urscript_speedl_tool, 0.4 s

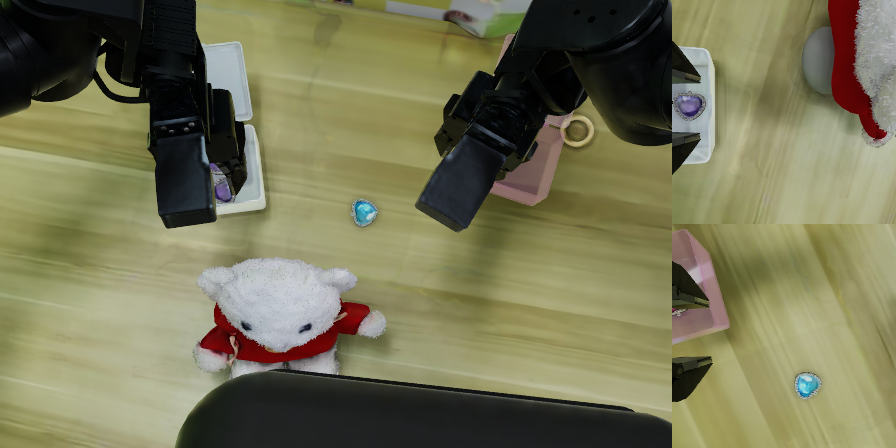R 142 825 202, -8 99 -8, -84 -2 53, 39. L -134 836 176, 3 94 -33, -99 -1 -12, 38. Camera 920, 0 99 15, 100 0 0

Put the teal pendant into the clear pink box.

speedl(in_tool([0.085, 0.063, 0.021, -0.05, 0.19, 0.36]), a=5) # right
rq_move(165) # right
speedl(in_tool([0.011, 0.000, -0.045, 0.00, 0.00, 0.00]), a=5) # left
rq_move(163) # left
